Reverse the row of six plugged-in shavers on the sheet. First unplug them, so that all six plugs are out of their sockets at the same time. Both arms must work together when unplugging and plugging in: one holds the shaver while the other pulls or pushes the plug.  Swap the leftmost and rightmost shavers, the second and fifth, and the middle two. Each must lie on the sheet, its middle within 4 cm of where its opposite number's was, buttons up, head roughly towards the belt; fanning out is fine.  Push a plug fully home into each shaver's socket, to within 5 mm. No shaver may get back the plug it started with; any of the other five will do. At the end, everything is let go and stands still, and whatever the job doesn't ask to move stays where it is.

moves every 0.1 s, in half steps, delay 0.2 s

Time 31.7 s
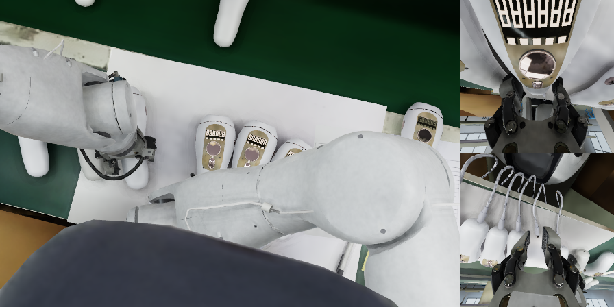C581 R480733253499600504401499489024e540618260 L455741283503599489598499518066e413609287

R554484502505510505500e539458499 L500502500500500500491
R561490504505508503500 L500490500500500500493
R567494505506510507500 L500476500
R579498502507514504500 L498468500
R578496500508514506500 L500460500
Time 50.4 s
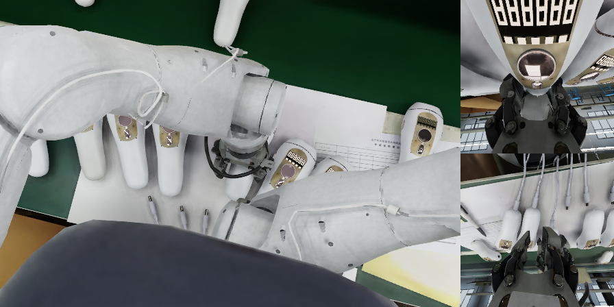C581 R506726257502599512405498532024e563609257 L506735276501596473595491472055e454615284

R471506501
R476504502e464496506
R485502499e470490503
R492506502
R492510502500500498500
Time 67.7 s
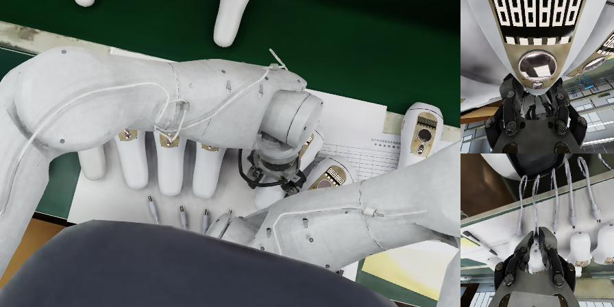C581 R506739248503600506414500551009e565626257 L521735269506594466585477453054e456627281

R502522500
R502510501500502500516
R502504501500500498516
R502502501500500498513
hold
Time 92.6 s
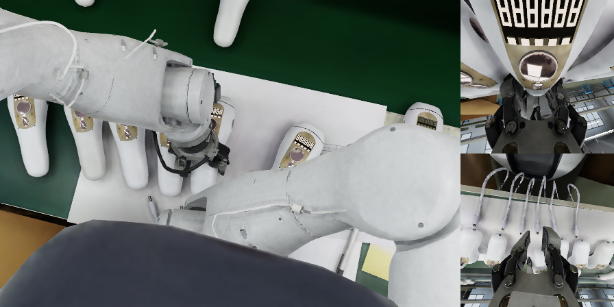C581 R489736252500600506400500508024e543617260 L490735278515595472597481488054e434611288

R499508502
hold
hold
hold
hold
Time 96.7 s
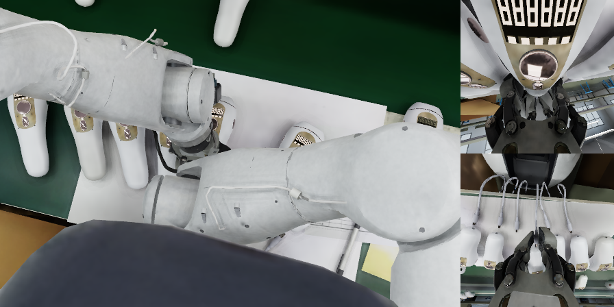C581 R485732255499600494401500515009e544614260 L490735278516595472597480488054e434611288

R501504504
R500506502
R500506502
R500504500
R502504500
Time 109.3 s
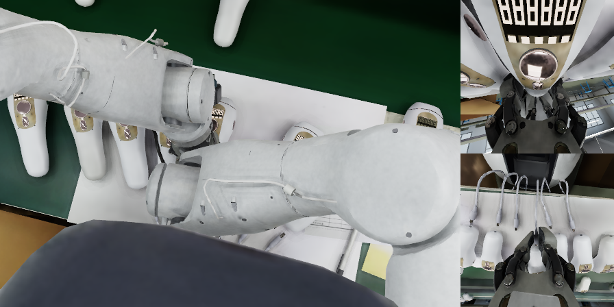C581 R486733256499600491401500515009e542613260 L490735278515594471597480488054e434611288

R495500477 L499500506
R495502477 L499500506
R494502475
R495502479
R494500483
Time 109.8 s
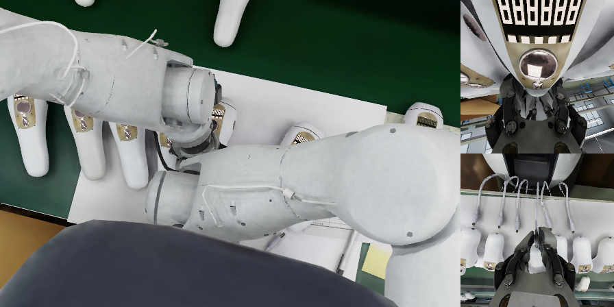C581 R485733254499600492401500516009e541613260 L490735278515594471597480488054e434611288

R495500489
R495500489
R495500489
R495500489
R496500491
R499500494
hold
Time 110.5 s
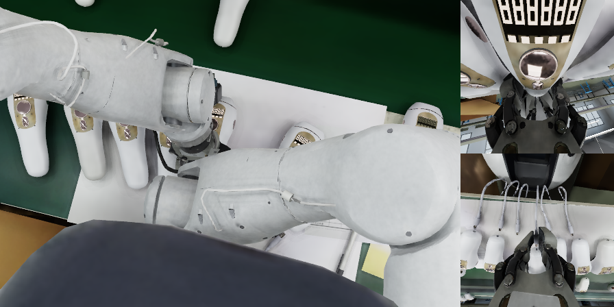C581 R485733252499600491401500515009e541613260 L490735278516595471597480488054e434611288

hold
hold
hold
R502494508496500501492
R502490518494500501492
R504494528
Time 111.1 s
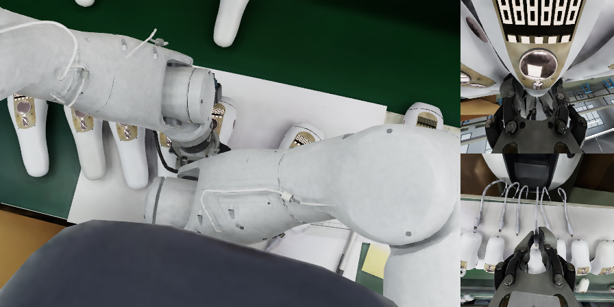C581 R484733251498599488401500514009e541613260 L490735278516595471597480488054e434611288

R505498523
R506500515
R506502515
R505504513
R505504511
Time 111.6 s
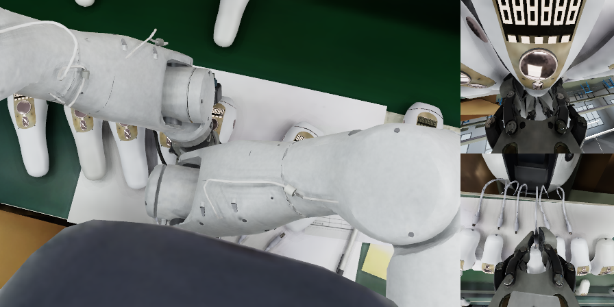C581 R485732255497599487401499515009e542613260 L490735278516595471597480488054e434611288

R504504509
R506504507
R505504505
R507502504
R505500505
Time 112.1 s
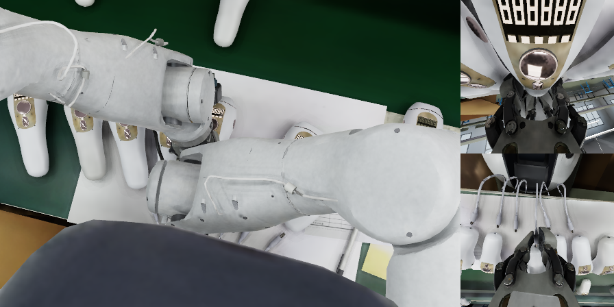C581 R485733255498599488401500515009e542613260 L490735278516595471597480488054e434611288

R501496506
R499500506
R499502506
R501502506
R505502503
R505502505
R506502507
R504502507
R504500509
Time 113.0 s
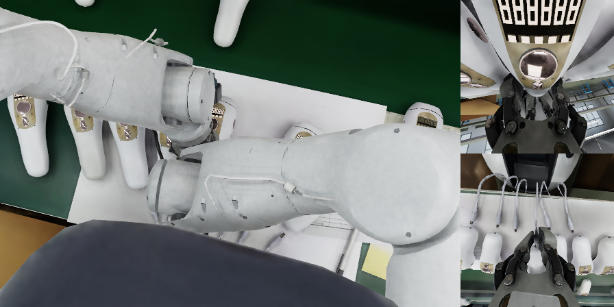C581 R485733256498599487401500515009e542613260 L490735278516595472597480488054e434611288

R505498511
R505498513
R506498517
R507498519
R507500523
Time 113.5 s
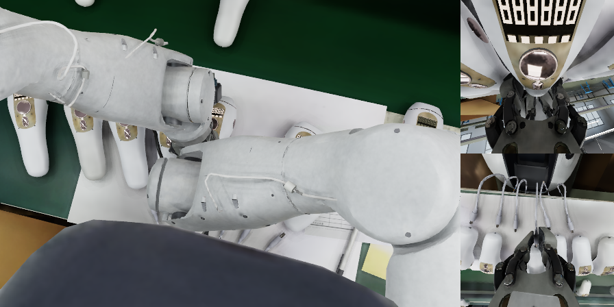C581 R485733256497599486401499514009e542613260 L490735278516595472597480488054e434611288

R507502523
R507500521
R507500519 L501500494
R507500519 L501500494
R507500519 L501500494
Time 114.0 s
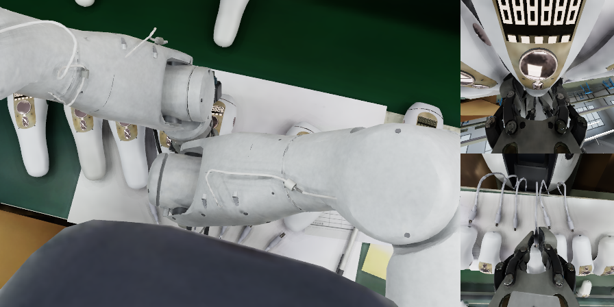C581 R485733257497599486401499515009e542613260 L490735279516595472597480488054e434611288

R507500519 L499502494
R506500517 L499502494
R506500517 L501500494
R506500517 L501500494
R506500515 L499500494
R506500515 L499500494
R506500515 L499500494
R506500515 L499500494
R506500515 L501500494
R506500515 L501500494
R506500515 L499500494
R503502503 L499500494
R503502495 L499500494
R503500493 L499500494
R500500490 L499502496
R499500488 L500502498
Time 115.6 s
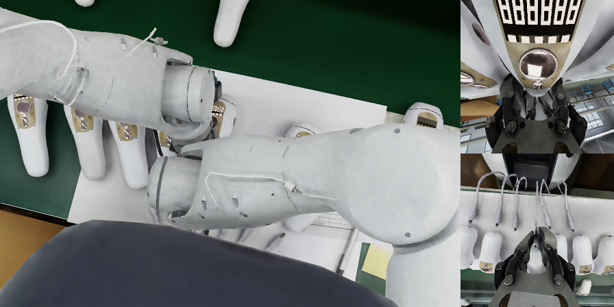C581 R485733256498599488401500515009e542613260 L490735279516595472597480488054e434611288

R499500486
R498500482
R497502478 L502500508
R495502477 L502500508
R495502479 L501500506
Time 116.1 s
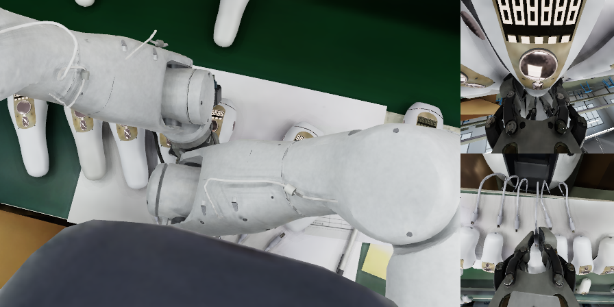C581 R485733255498599489401500515009e542613260 L490735278515594471597480488054e434611288

R496500482
R495500487
R495500489
R495500489
R495500489
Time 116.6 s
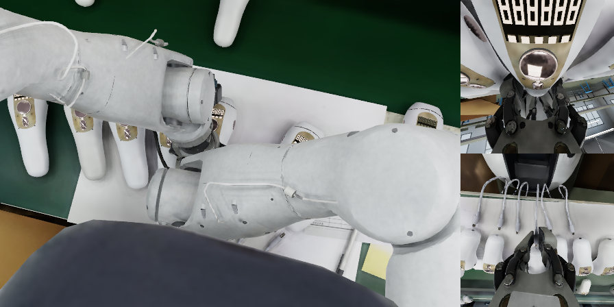C581 R485733254498599489401500515009e542613260 L490735278516595471597480488054e434611288

R498500490
R498500492
hold
hold
hold
hold
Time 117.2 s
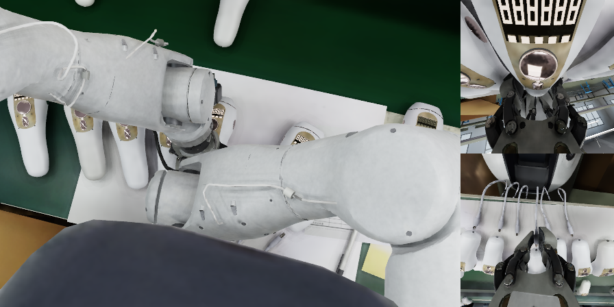C581 R485733252498599488401500515009e542613260 L490735278516595471597480488054e434611288

R501496506
R503492512496500501492
R504496518
R505500523
R506502517
R505504513
R505504511
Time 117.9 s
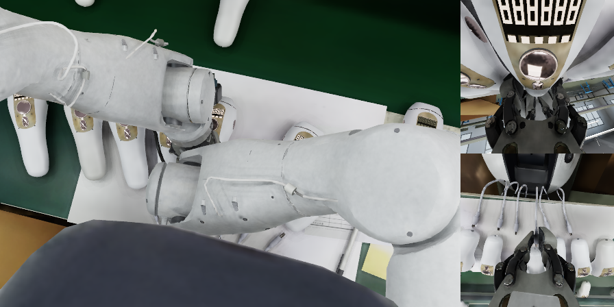C581 R485733254497599486401499515009e542613260 L490735278516595471597480488054e434611288

R505504511
R506504509
R506504507
R505502505
R505502505
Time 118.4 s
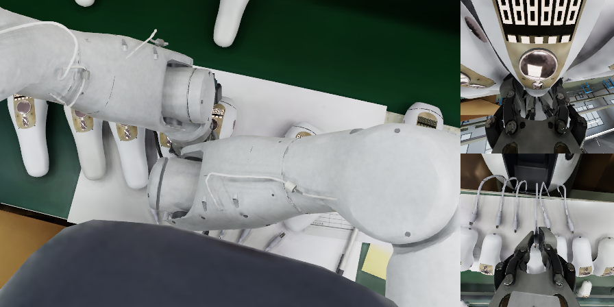C581 R485733256497599486401499515009e542614260 L490735278516595471597480488054e434611288

R503500505
R503498505
R501498506
R499502504
R501502504
R503500503
R503502505
R503502505
R504500507
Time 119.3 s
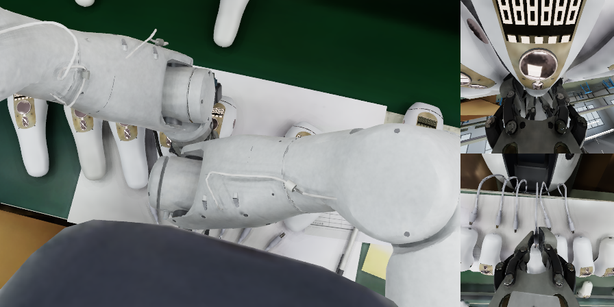C581 R485734256497599486401500515009e542614260 L490735278516595472597480488054e434611288

R502500508
R502498510
R503496514
R504496516
R505498519
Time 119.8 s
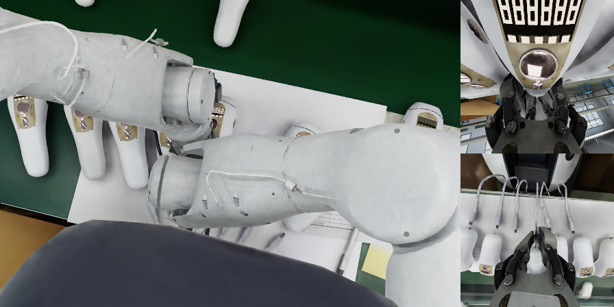C581 R485733256497599485401500515009e542614260 L490735278516595472597480488054e434611288

R505500521
R505500523
R505500521
R505500519506502499493 L499500496
R505500519506502499492 L499500496
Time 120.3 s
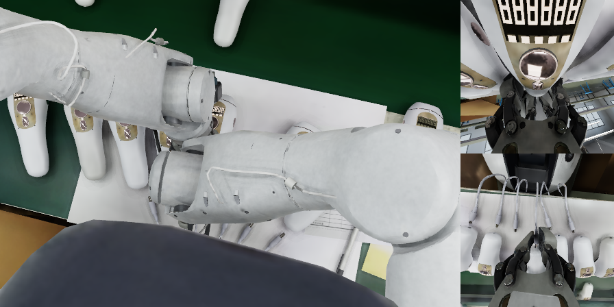C581 R485733257497599484401500515009e542614260 L490735279516595472597480488054e434611288

R505500519 L499500496
R504500518 L499500494
R504500518 L499500494
R504500518 L499500494
R504500518 L499500494
R504500518 L499500494
R504500516 L499500494
R504500516 L499500494
R504500516 L499500494
R504500516 L499500494
R504500516 L499500494
R504500516 L499500494
R504500516 L499500494
R503500505 L499500494
R501502496 L499500494
R501500494 L498500492
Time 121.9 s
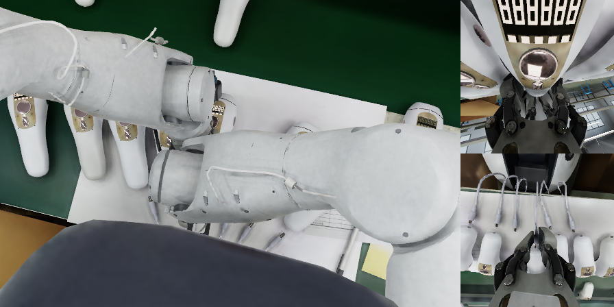C581 R485733257497599485401500515009e542614260 L490735279516595473597480488054e434611288

R500500490 L499502494
R499500488
R499500488
R499500486
R496502482 L501500504
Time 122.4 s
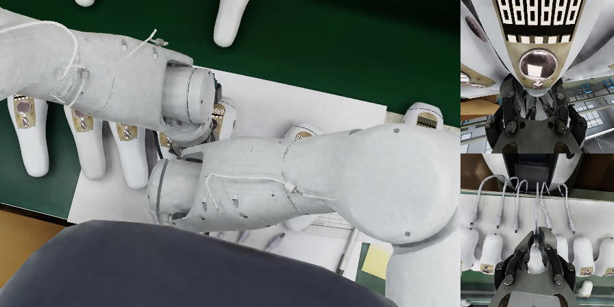C581 R485734255498599487401500515009e542614260 L490735278515595471597480488054e434611288

R495502479 L501500504
R496502482
R497500486
R496500491
R496498491
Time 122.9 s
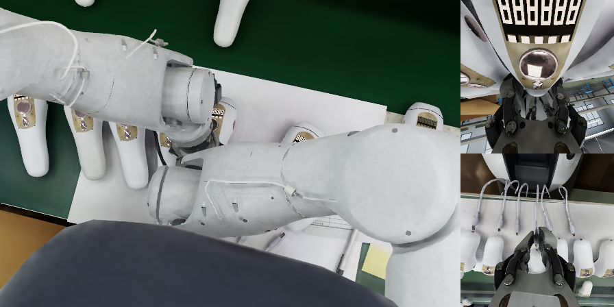C581 R485734254498599488401500516009e542614260 L490735278515595471597480488054e434611288

R496498493
R496500493
R499500494
R499500494
hold
hold
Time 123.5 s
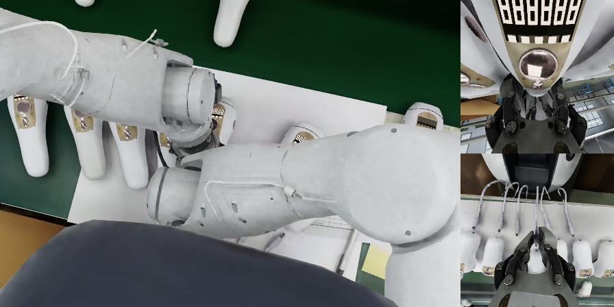C581 R485734253498599487401500516009e542614260 L490735278515595471597480488054e434611288

hold
R501492504
R502486510496500501493
R503488514
R505496521
R504500516
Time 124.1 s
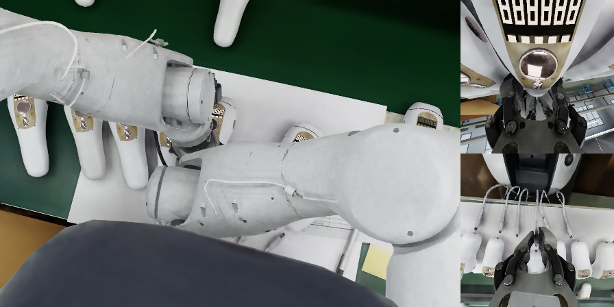C581 R485732253497599484401500515009e542613260 L490735278515595471597480488054e434611288

R505500513
R504500507
R504500507
R504500507
R505500505
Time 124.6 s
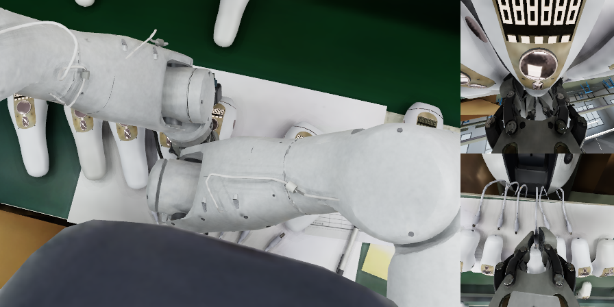C581 R484732254497599485401499515009e542613260 L490735278515595471597480488054e434611288

R505500503
R503500503
hold
hold
R502500501
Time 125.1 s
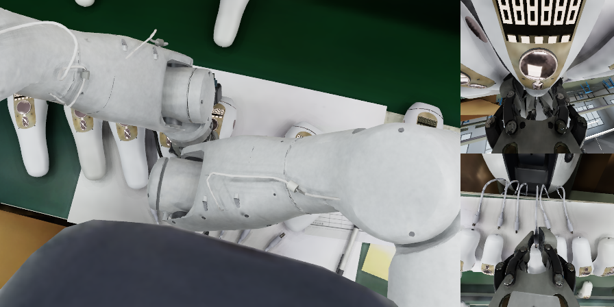C581 R485732255497599485401500516009e543613260 L490735278515595471597480488054e434611288

R503500503
R503500503
R501502504
R499502504
hold
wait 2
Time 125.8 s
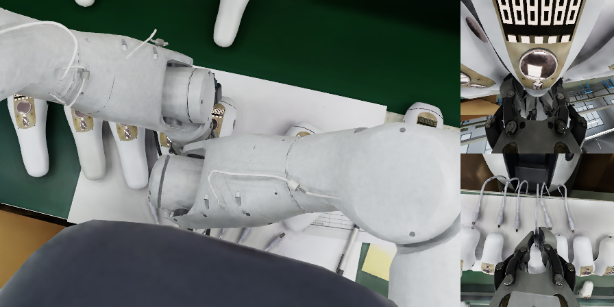C581 R486732256497599485401500516009e543613260 L490735278516595472597480488054e434611288

hold
R498502500
hold
hold
R500502502
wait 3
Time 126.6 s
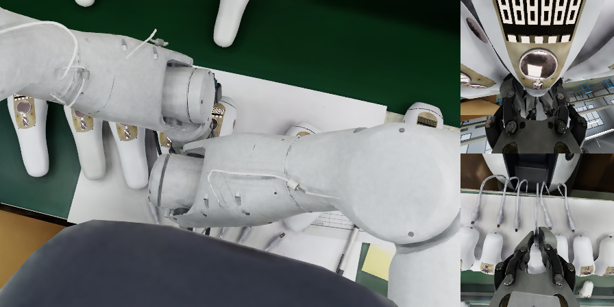C581 R486733256497599485401500516009e543613260 L490735278516595472597480488054e434611288

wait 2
R500500502
R501500506
R500498508
R502498508
R502498510
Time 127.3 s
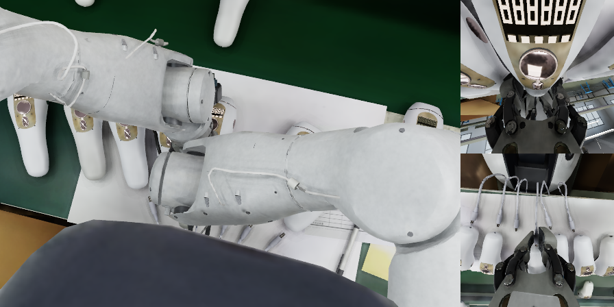C581 R485733257497599485401500516009e543613260 L490735278516595472597480488054e434611288

R503498512
R503498514
R504500516
R504500516
R503500514
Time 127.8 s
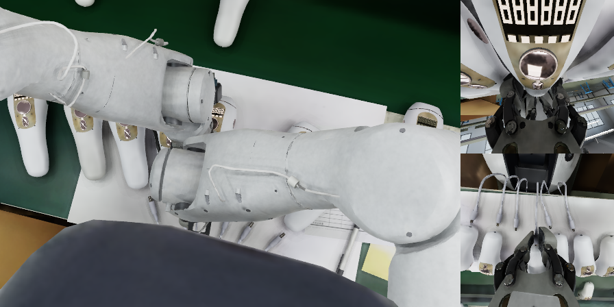C581 R486733257497599484401500515009e543613260 L490735279516595472597480488054e434611288

R503500512
R503500512
R503500512
R502500510
R502500508
hold
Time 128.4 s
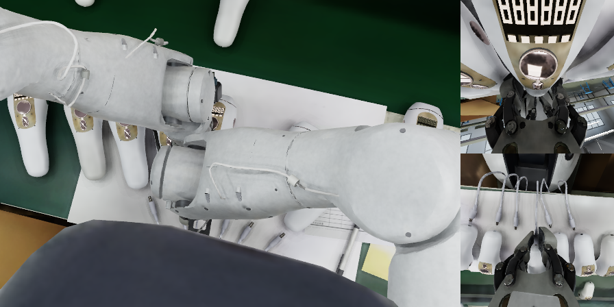C581 R486733259497599484401499515009e543613260 L490735279516595472597481488054e434611288

hold
R500498500
R499498496
R499500496500500500517
R500500498500500500517
R500500498500500500513
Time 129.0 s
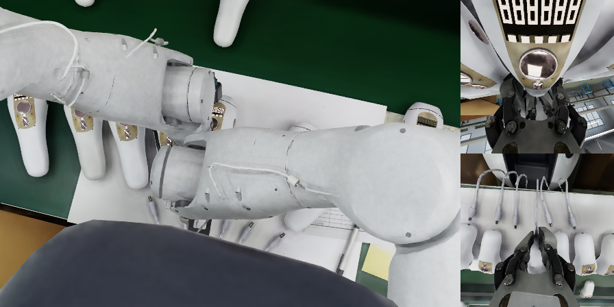C581 R486733259497599485401500516011e543613260 L490735279516595472597480488054e434611288

R499500496
R497500497
R497500497
R499498496
R499500496
hold
R500484498
R502470500
R522464497505504503500
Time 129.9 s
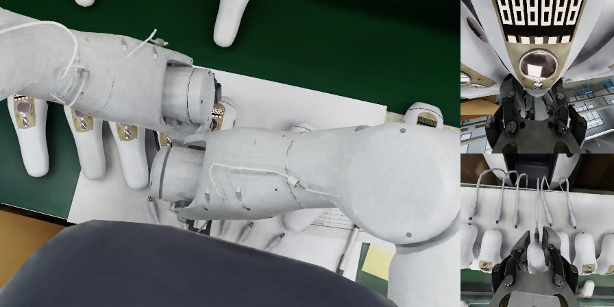C581 R486731259498599486401500516024e545611260 L490735278515595471597481488054e434611288

R541468492511508504500
R560484486515512503500e552460492 L500504498505500505490
R568496484515514505500e553470492 L499508494511500510490
R568504482513512501500 L500506490511502510490
R566506483513514503500 L497508488513502511490
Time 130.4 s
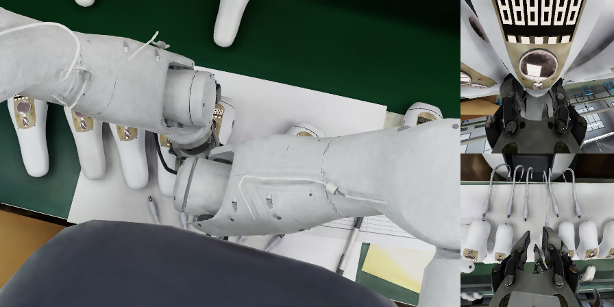C581 R498727258494600499403494524024e554605258 L490736277511596476598485488054e436611288

R567506480515514505500 L497512486518502514490
R569506480513512501500 L498510484517502512490
R567496480511510502500 L498512484512502509490
R568486482513512503500e570492475 L497516488510502508490
R552488484509508502500e557496479 L498512492505502505490
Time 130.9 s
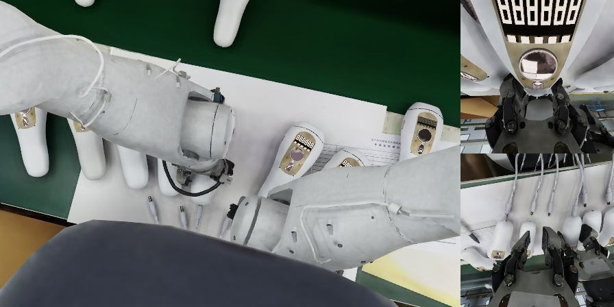C581 R512727256491599513406488533024e566602255 L489739275502599488599497486054e441612287

R533482484 L499510496
R528470489500502502500 L500510502
R519478493 L499508502500500502514
R505492495 L499504502500500502505
R499498496 L497502503
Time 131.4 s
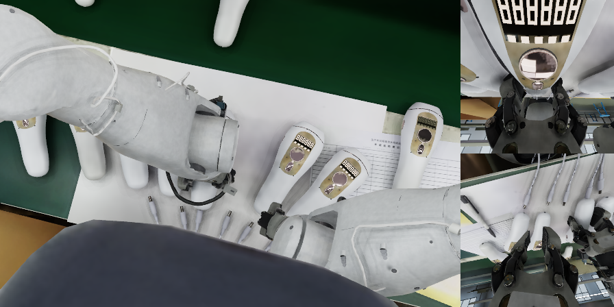C581 R522722254491598518408485536024e576599251 L489741274499599490599499485059e443614287

R499500494 L496502501
R499500494 L496502501
R499500494 L496502501
R499500496
hold
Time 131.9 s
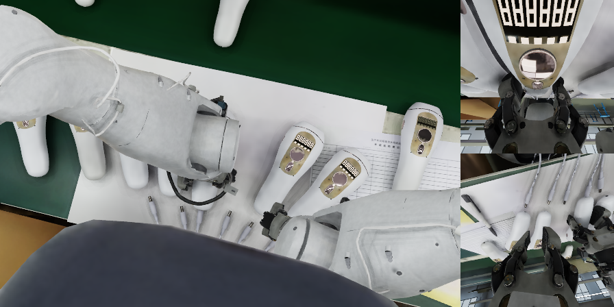C581 R522722254491598517408485536024e576598250 L489741274499599490599499485059e443614287

hold
L500480502
L500460500
L495440505501498498500
L490432509501496498500
L471454517500488500500
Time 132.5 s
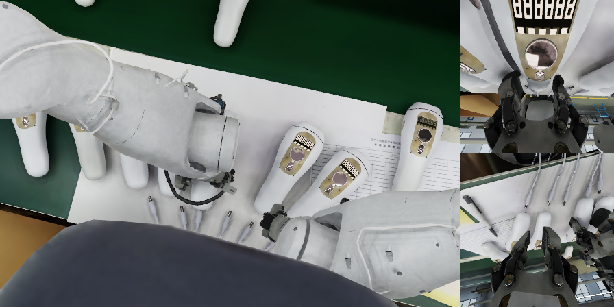C581 R522722254491598517408485536024e576598250 L488735273499599490599500486059e440610287

L461478519500484498500
L455492519498486500500
L468494512498490500500e479482499
L476496512500492498500
L478498509500492500500
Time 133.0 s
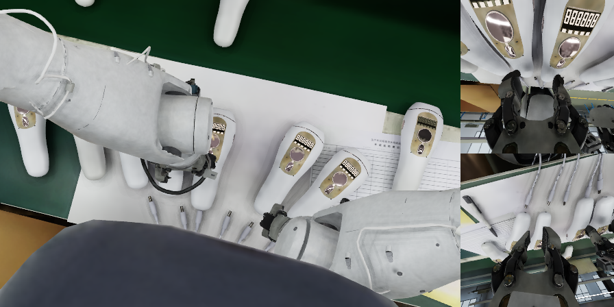C581 R522722254491598517408485536024e576598250 L479729277500599489600500497059e431603288

L479500509500492500500
L485500508
L487500507500496500500
L489500505500496500500
L489500505500494498500
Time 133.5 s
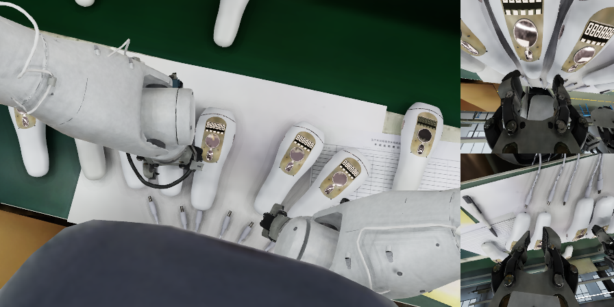C581 R522722254491598517408485536024e576598250 L474729279500599488600500502059e428602288

L487500507
L493498506
hold
hold
hold
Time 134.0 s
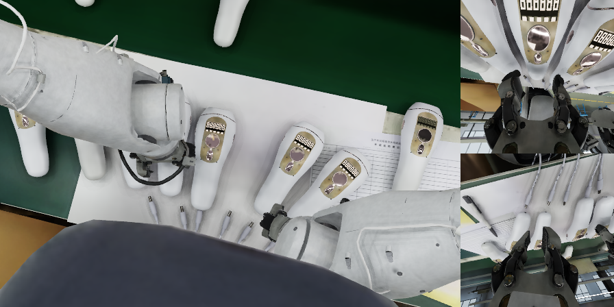C581 R522722254491598517408485536024e576598250 L472729280501599488600500504059e426603288

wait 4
L500512500
L500526500500498500500
L498538500
L498542499
L498540499
L498536499
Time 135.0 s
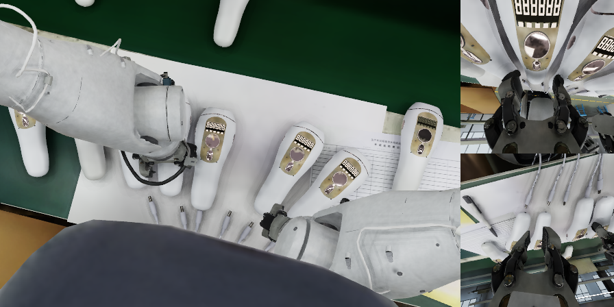C581 R522722254491598517408485536024e576598250 L473736280502599488600499505059e427607288

L496528499
L498524499e496524501
L498514500500500500481e494516501
L500506498498498499481
L500502500500500500487
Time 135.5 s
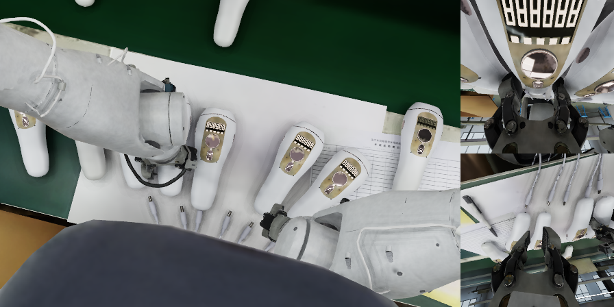C581 R522722254491598517408485536024e576598250 L472741280501599488600499505054e428611289

L500502500500500500487
L500502500500500500487
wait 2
L500480500
L500460500
L503436503
L505426503
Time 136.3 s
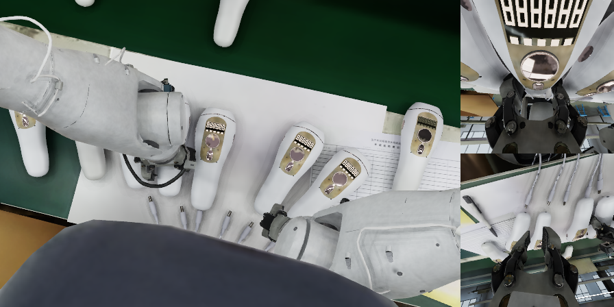C581 R522722254491598517408485536024e576598250 L472737280501599487600499505054e427608288

L507444503
L525452500497506497490
L540450497494512493490
L562462500495518489490
L571478496493522487490
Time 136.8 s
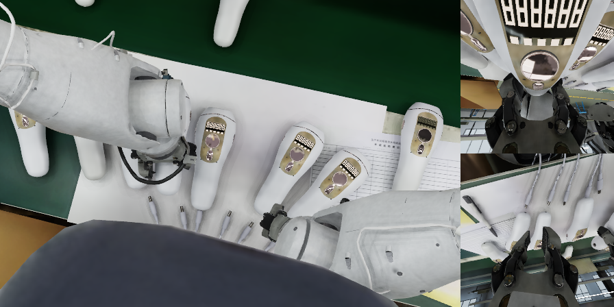C581 R522722254491598517408485536024e576598250 L476724279503599485600497501054e426601287

L561488496493518489490
L561492496491518490490
L568492494491520488490
L565492495493518489490
R483508498499500496500 L565496495491518490490e531528501
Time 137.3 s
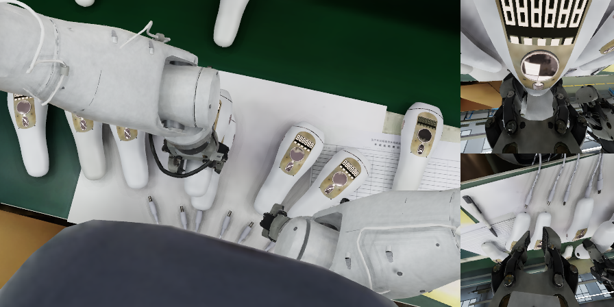C581 R522722254491598517408485536024e575599251 L493721277510596475597486482054e434601287

R465514498499498494500 L570500494491520488490e535536500
R465512498 L556500493493514489490
R456518496497496495500 L534518496497508495490
R441524495495496489500 L524534498497506497490
R439520496496496493500 L518532496498504499490
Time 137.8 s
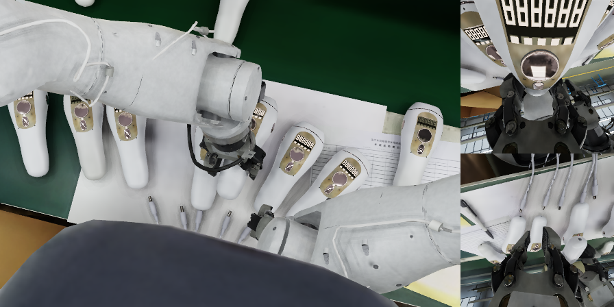C581 R515725253496599515407491535024e567603255 L506723276513594469593477471054e442607287

R443522495497496495500 L506536499
R448524498496496493500 L502538501
R448522496497496495500e454540513 L498536499
R467514498e475530506 L500522500e498526500
R476516495500500498500 L500516500e496522501
